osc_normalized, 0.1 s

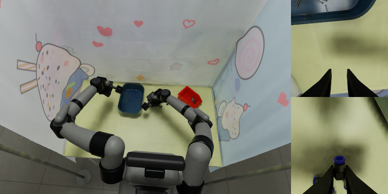R 492 0 31, 0 1 -100, 67 75 1, 17. L 478 309 153, 1 0 -100, -99 13 -1, 22. Camera -100 34 1182, 49 2 -87, 8 -100 2

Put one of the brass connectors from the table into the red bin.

[0.012, -0.038, 0.104, 0.004, -0.002, 0.002, 1.00, 0.000, 0.000, 0.000, 0.000, 0.000, 0.000, 0.53]
